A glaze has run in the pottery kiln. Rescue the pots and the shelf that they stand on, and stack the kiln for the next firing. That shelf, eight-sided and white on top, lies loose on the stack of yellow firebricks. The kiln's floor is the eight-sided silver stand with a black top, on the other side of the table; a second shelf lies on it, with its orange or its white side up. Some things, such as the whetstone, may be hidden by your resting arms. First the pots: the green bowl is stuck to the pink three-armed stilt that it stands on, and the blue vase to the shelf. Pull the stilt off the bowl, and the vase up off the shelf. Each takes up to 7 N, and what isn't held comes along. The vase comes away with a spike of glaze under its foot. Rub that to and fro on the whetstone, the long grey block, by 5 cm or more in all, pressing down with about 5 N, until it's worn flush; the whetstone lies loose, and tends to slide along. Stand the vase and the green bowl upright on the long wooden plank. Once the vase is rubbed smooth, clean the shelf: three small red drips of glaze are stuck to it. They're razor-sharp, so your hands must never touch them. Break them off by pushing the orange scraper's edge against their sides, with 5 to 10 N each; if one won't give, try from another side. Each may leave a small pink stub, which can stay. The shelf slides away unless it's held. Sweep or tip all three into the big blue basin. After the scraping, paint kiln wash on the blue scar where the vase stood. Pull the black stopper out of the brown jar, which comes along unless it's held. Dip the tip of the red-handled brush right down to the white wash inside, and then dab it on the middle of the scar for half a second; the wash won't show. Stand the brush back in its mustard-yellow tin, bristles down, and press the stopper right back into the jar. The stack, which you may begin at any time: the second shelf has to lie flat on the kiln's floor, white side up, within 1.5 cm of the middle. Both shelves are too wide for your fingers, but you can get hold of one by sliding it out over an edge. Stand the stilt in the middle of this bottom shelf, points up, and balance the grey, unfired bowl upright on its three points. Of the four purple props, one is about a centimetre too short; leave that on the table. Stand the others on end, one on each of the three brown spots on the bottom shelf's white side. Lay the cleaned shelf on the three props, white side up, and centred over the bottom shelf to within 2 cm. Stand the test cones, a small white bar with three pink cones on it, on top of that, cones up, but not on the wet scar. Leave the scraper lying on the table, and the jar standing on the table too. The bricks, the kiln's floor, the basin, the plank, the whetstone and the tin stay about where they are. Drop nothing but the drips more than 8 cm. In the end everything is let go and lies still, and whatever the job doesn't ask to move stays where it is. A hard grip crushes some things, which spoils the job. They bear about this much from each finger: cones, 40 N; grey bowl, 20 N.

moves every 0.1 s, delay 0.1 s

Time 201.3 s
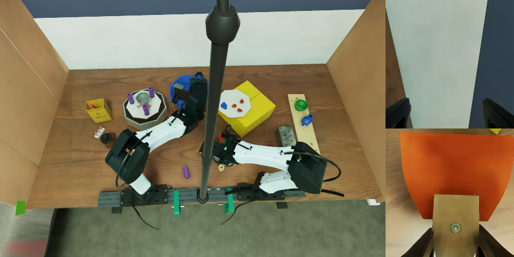C562 R539730344510588546596503472032 L507677404507516598501401516061

R510452492494485499490 L522461476506509497500
R511445493495484501490 L527455469507510496494
R506448496496483502490 L529452465507510496500
R507455495496483500490 L525461467506508497500
